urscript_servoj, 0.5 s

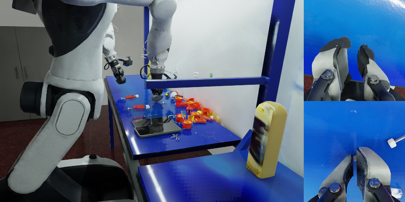R joints 7 -103 -47 -71 73 43 24, 336 57 11, 0 -1 -100, 22 -97 1, 3. L joints -48 -23 113 -134 -45 13 28, 196 340 62, 39 -11 -92, 35 -90 25, 8. Camera 29 -947 324, 26 92 -29, 96 -27 1
servoj([0.1160, -1.7913, -0.8216, -1.2386, 1.2728, 0.7507, 0.4261]) # right
rq_move(248) # right
servoj([-0.8420, -0.4062, 1.9776, -2.3337, -0.7881, 0.2313, 0.4900]) # left
rq_move(238) # left

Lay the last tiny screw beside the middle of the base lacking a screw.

servoj([0.1738, -1.7723, -0.7935, -1.2994, 1.2892, 0.7739, 0.4297]) # right
rq_move(255) # right
